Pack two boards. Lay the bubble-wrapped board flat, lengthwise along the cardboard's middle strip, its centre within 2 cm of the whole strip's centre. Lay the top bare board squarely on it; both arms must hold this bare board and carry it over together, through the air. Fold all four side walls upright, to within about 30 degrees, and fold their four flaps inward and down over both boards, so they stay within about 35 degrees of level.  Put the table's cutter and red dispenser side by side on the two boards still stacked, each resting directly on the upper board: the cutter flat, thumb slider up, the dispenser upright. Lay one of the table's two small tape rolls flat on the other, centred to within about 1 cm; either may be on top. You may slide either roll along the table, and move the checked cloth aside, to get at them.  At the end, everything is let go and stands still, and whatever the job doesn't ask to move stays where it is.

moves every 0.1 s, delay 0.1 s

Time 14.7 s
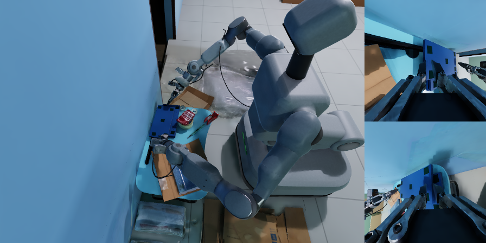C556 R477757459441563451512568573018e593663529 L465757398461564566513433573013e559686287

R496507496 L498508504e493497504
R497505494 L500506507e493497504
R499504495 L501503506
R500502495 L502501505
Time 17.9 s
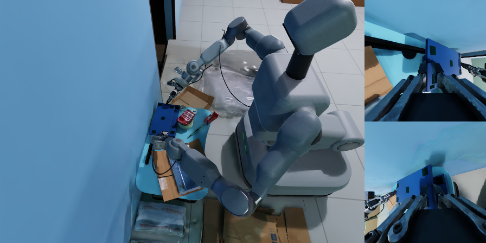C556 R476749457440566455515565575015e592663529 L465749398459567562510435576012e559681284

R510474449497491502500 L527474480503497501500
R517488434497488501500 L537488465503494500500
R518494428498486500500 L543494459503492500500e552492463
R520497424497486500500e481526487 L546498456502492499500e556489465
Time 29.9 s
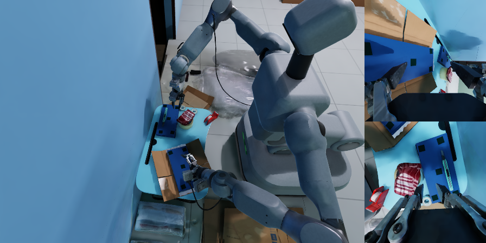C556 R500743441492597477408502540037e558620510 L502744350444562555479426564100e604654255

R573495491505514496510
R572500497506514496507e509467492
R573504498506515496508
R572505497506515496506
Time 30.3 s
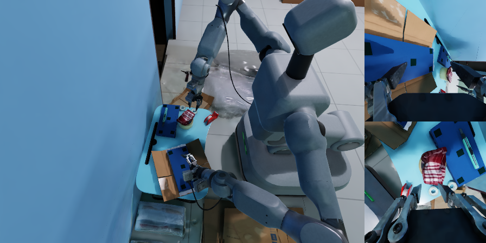C556 R527742438492599487421502562048e563611511 L502744350444562555479426564100e604654255

R566506495505513496506
R558506496504511496500e487488483
R541505497503507497500e486485480
R526503501503504499500
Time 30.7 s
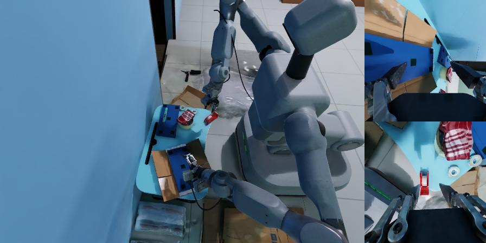C556 R549744436495600494433501574053e561609508 L502744350444562555479426564100e604654255

R512502500
R507502500e498497496
R502501500
hold
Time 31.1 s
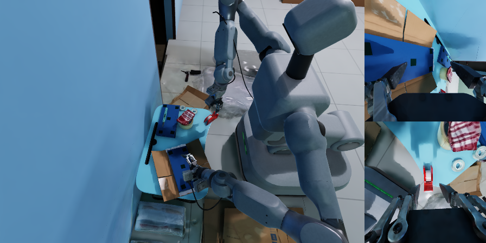C556 R552745436495600495434500576053e559607505 L502744350444562555479426564100e604654255

hold
hold
R500513500
R500525500
R501535501
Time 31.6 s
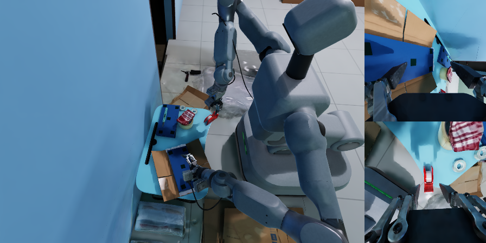C556 R552748436494600495434500576053e557609504 L502744350444562555479426564100e604654255

R500538500500501499500
R501531501
R500522501
R499511501500500499460
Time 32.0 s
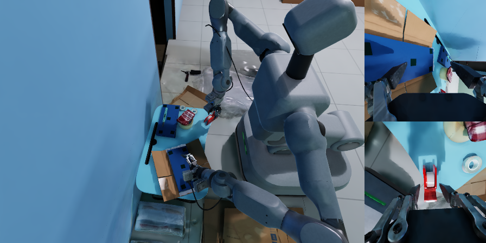C556 R552761436495600494435501576053e549618501 L502744350444562555479426564100e604654255

R499504501500500500460
R498501501500500500460
R499501500500500500467
R500501500500500500467
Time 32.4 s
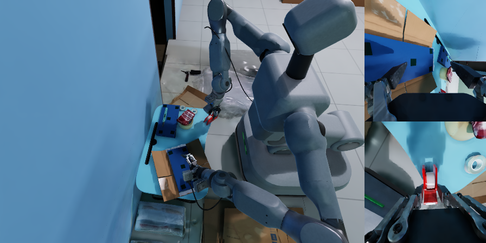C556 R552762436496600494435501576034e549619501 L502744350444562555479426564100e604654255

R500501500500500500467
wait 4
R499488500
R498475500
R489458499500496501490
R481448498500493501490
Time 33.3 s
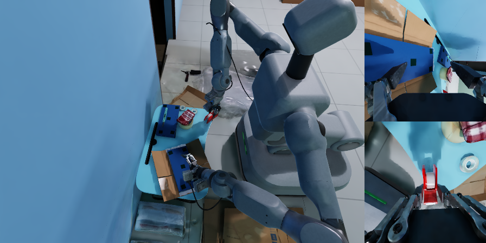C556 R551753436497600495434502575034e553613502 L502744350444562555479426564100e604654255

R464449498499490502490
R453456499499487502490
R438473501500484502490e504473483
R431487501500482502490e487475467
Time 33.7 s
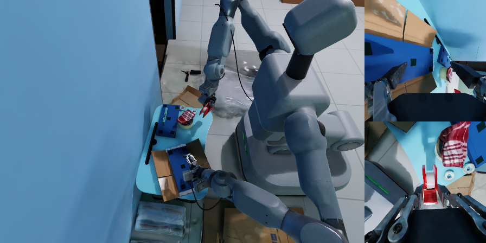C556 R538738435498600493422503562034e561602503 L502744350444562555479426564100e604654255

R429496506501482502490
R430498505501483502490
R432502503501483501490e474500466
R431504501500482501490e472501458
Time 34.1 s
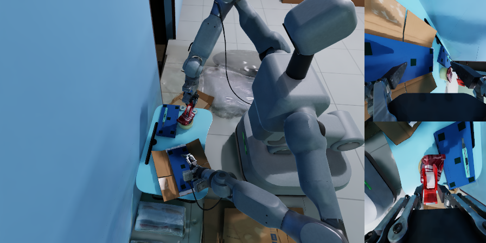C556 R509736436500600492406502534034e552599490 L502744350444562555479426564100e604654255

R438519505501485501490
R446533505501488501490
R464542503500491500490
R475542502500495501490
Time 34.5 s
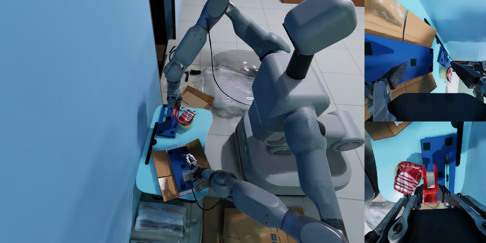C556 R489748437500600492401501514034e541606478 L502744350444562555479426564100e604654255

R488532502
R494521501
R496509501500499500515
R498502500500499500515
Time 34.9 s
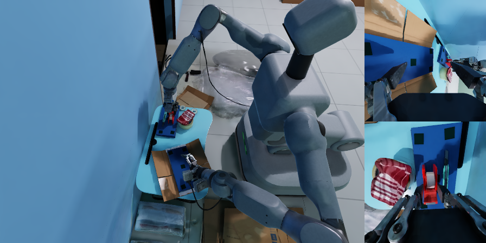C556 R485757437500600492401501512035e536614475 L502744350444562555479426564100e604654255

R500502500500500500513
R500501500500500500505
hold
hold
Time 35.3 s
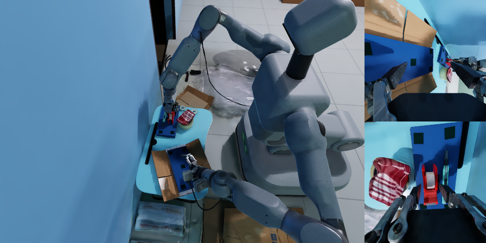C556 R485757437500600492401501512048e536613475 L502744350444562555479426564100e604654255

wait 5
R500487501
R500475502
R499468503
R501470504
R512482515498500501493
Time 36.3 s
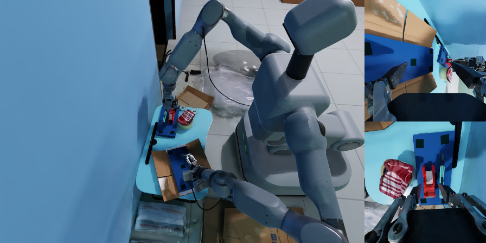C556 R486747438501600492401502512048e540608479 L502744350444562555479426564100e604654255

R522492525495499501493
R537501537493499500484
R541503540491498500487
R541511539491499500485e536509554
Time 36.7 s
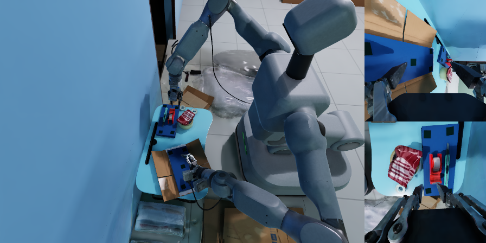C556 R497746451499598482400500509033e550605492 L502744350444562555479426564101e604654255

R536517535493500500491e532515548
R527516522494500500494
R516512513496500500500
R507506504
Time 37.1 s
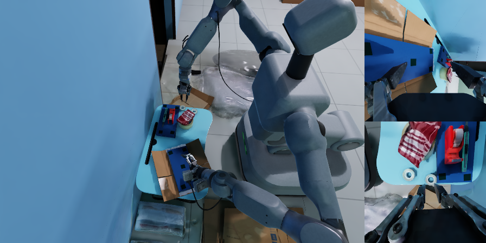C556 R507751462498597475400500509024e559608506 L502744350444562555479426564101e604654255

R503502501
hold
hold
R501510495
R500521491
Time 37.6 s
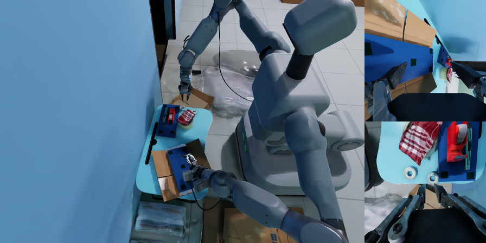C556 R508754462498597474400500509024e559611507 L502744350444562555479426564101e604654255

R501526490
R499525491
R499519493
R499514496
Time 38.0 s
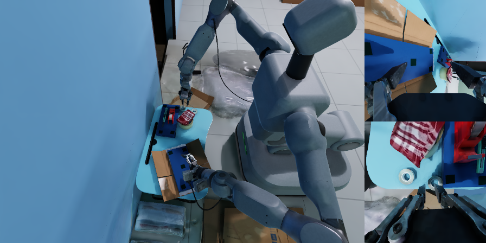C556 R509764459499597474400501508024e554616505 L502744350444562555479426564101e604654255

R499506498500499500477
R499502499500499500477
R498500499500500500486e502503504
R499500499500500500491e503503504
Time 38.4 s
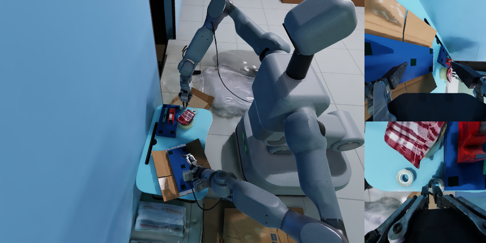C556 R508765458499597474400501508010e552618504 L502744350444562555479426564101e604654255

R499500500500500500491
R500500500500500500491
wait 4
R500491500
R500482500
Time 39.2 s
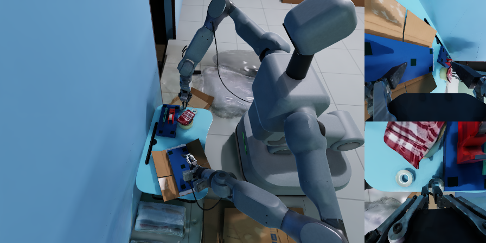C556 R508765458499597474400501508010e554617505 L502744350444562555479426564101e604654255

R504484499
R512492499
R526498496
R531499493
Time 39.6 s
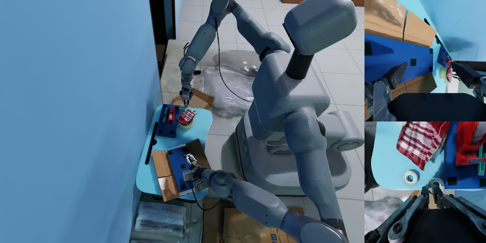C556 R511760458499597474400501508010e557615507 L502744350444562555479426564101e604654255

R524499493e513501511
R519499492e510502510
R516499490
R518499489
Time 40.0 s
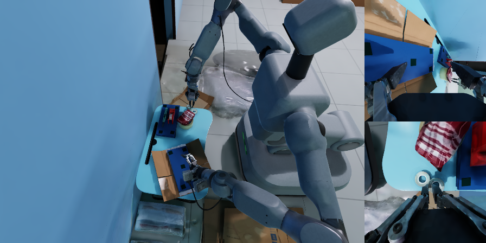C556 R521760454499597474400501508010e561615511 L502744350444562555479426564101e604654255

R514499493
R509499496
R507500496
R506501496
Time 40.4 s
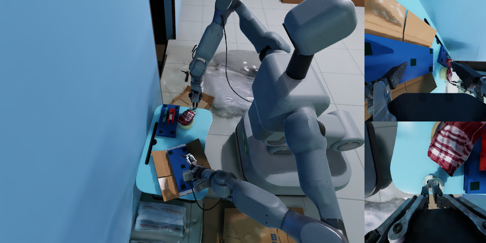C556 R525760452499597474400501508010e562614512 L502744350444562555479426564101e604654255

R507501496
R507501496
R506501497
R503503499
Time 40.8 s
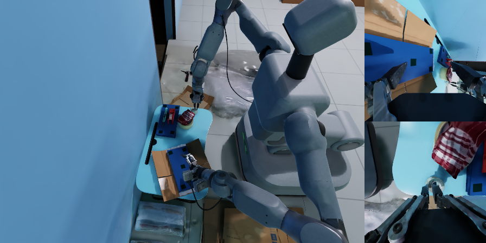C556 R527760451499597474400501507010e562615512 L502744350444562555479426564101e604654255

R501506500
R500505500500501501514
R499501499500501501513
R501500499500500500510
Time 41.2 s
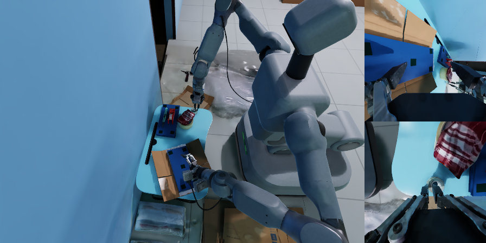C556 R528762451498597474400500508019e562616512 L502744350444562555479426564101e604654255

R501500499
R500499500
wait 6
R500487501499501499500
R499474503
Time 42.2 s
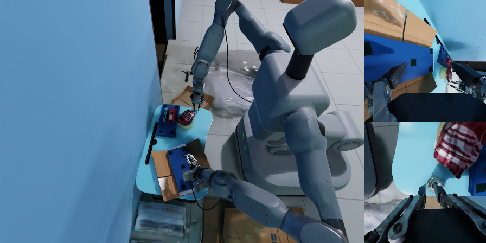C556 R528760451499596474400501508021e563614512 L502744350444562555479426564101e604654255

R488465491496509496513
R481462476492516492513
R471463466489519491523
R469465463488521489517e496507501
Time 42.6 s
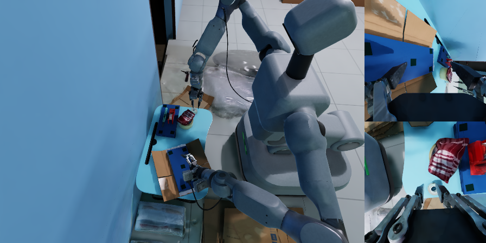C556 R523745442504593463405515527037e566612513 L502744350444562555479426564101e604654255

R475475462488522488524e492511499
R480483460488522488517
R488494461488522487524
R491499459488522487517
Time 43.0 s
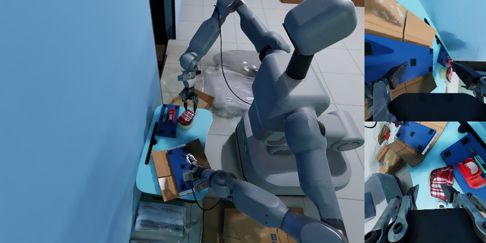C556 R515736424505583444423539551065e563616513 L502744350444562555479426564101e604654255

R498506459488522487522
R501510457488521487515
R509517456487521486517
R513522455487521487511
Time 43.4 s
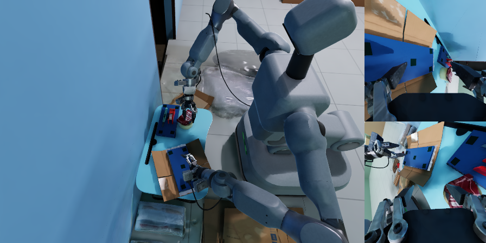C556 R513739406498570429452562562089e558626512 L502744350444562555479426564101e604654255

R518524460489519488511
R519523464491516489507
R514517476494510492505
R510511485496505495500e498520500
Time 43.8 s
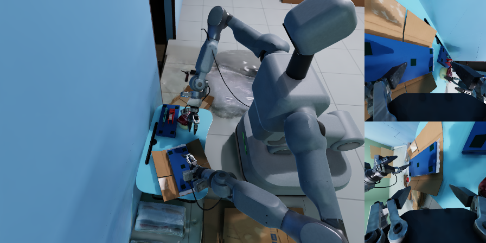C556 R519748392490561421477576561100e554637511 L502744350444562555479426564101e604654255

R503505493498503498500e501512502
R501502498
hold
hold
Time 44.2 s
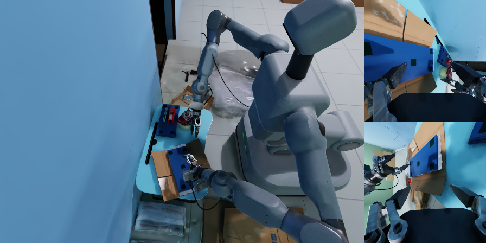C556 R520749390489560421480577561101e553643510 L502744350444562555479426564101e603655256

hold
R499510496492500497500 L501512500499499501500
R498519490485500495500 L502524500
R498526492492501496500 L505528500
R497521489 L502524498
R495508485 L501515498
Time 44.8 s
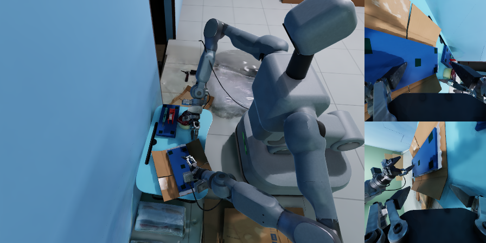C556 R519755385491549413484585550101e550650507 L502753350443562554480426564101e602658256

R495505486 L502510499
R491501490e497507495 L503508499
R489499493e498506497 L503508498
R488496494 L504507498
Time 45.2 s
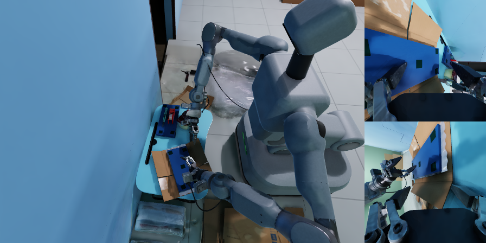C556 R517756381491549413484585550101e547653504 L501753350442561554481425563101e601659256

R489495494 L504507498
R490494494 L504507498
R487493493 L504507498
R489494495 L504507498
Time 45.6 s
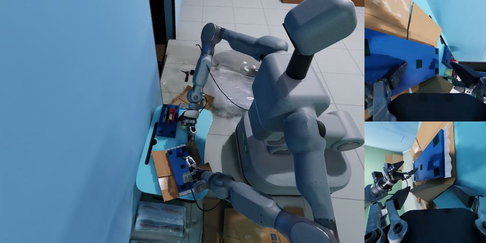C556 R513754379491549413484585550101e546653503 L501753350442561554481425563101e601659256

R492496496 L504507498
R495484498 L504507498
R497470499 L504507498
R488466494e506489508 L505507498
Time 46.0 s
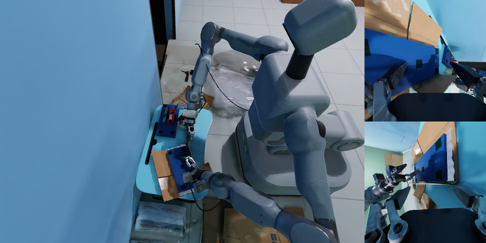C556 R512749378491550414485585550101e546651502 L501753350442561554481425563101e601659256

R482473490e500495501 L505507498
R478494488 L505507498
R477513489 L505507498
R484523492 L505507498
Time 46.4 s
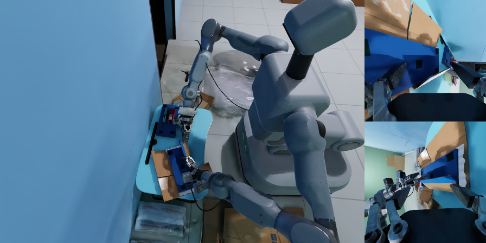C556 R504744373491549413483585550101e545650501 L501753350442561554481425563101e601659256

R490524496 L505507498
R484505502 L505507498
R477486507 L505507498
R455486508499506505500e503505503 L505507498
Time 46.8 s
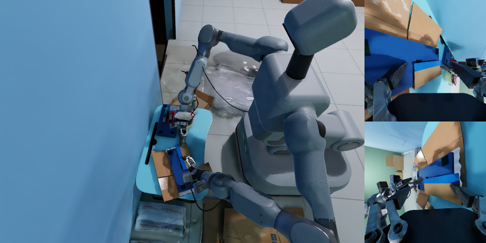C556 R500748373492549413484585550101e542654497 L501753350442561554481425563101e601659256

R440497507498512508500e503519500 L505507498
R440511504498512506500 L505507498
R443514499498510506500 L505507498
R452516493499507504500 L505507498
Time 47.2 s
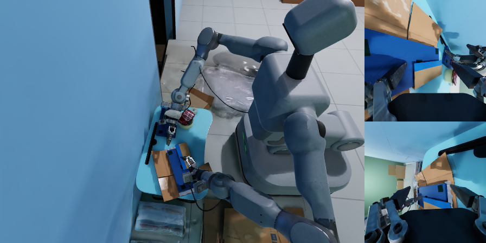C556 R475748374474545414483585549101e541660494 L501753350442561554481425563101e601659256

R462521492500504501500e492526475 L505507498
R480520489e496523481 L505507498
R493517489 L505507498
R504511487502500501500 L505507498
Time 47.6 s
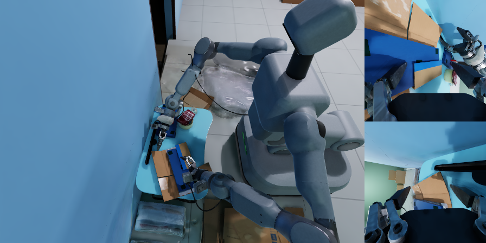C556 R466755370470544415484585550101e538667486 L501753350442561554481425563101e601659256

R506506485504499502500 L505507498
R511500490501496499500 L505507498
R514496497498494496500 L505507498
R512497503499494496500 L505507498
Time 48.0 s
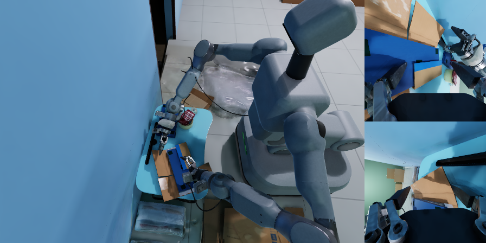C556 R470756365475545414483585550101e538667484 L501753350442561554481425563101e601659256

R510497504501495497500 L505507498
R510497504502495497500 L505507498
R510497504501495497500 L505507498
R510499503501495497500e501498502 L505507498
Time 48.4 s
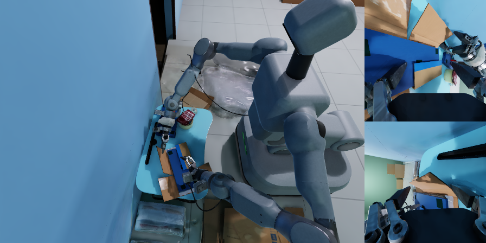C556 R474754367483547413484585550101e537665485 L501753350442561554481425563101e601659256

R510501503501495497500 L505507498
R497497499500501501500 L505507498
R486496497499507504500 L505507498
R495481496499504502500 L505507498
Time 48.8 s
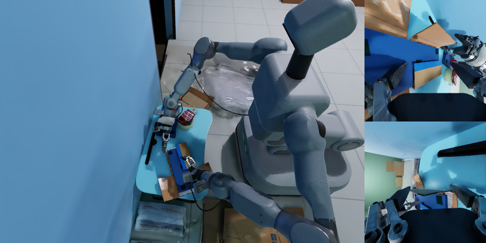C556 R472753367481547414483585550101e538664486 L501753350442561554481425563101e601659256

R507469497500498499500 L505507498
R520467499500493497500 L505507498
R532475502501491495500 L505507498
R538499497504496498500 L505507498
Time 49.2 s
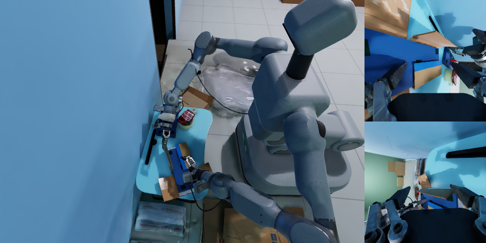C556 R480742367489549413484585550101e539659490 L501753350442561554481425563101e601659256

R537514488506501503500 L505507498
R540521475507500503500e501512498 L505507498
R537522467508499502500e496516487 L505507498
R528513461506499502500 L506493493
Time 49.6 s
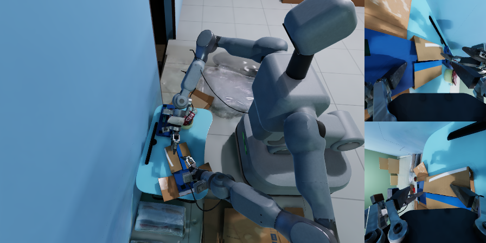C556 R492750360484558420481578560101e539660490 L501753350442561554481425563101e602657256

R523506461506499502500 L508478488
R513507476504499501500 L512479486501501500500
R509509487 L516487488503501502500
R505511498 L529492478505500501500
